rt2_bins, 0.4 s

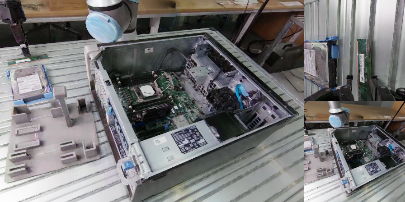R 15 -382 25, 67 6 -74, -74 -7 -67, 30. Camera 723 -266 494, -55 38 -74, 42 89 16

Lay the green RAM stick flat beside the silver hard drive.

0 124 128 181 125 161 128 170
